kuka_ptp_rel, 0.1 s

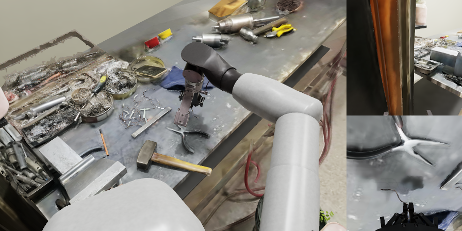R joints 96 46 -109 -59 -12 -27 63, 588 -384 44, 28 -12 -95, 69 71 11, 2. L joints 64 23 -67 -120 -51 12 -56, 250 436 131, 89 -35 -28, -37 -93 1, 71. Camera -43 -10 795, 61 -29 -74, -44 -90 -1

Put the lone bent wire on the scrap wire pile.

R: PTP_REL {A1 -0.09, A2 -0.50, A3 0.16, A4 -0.26, A5 0.16, A6 1.51, A7 0.09}
R: GRIP(0.0)
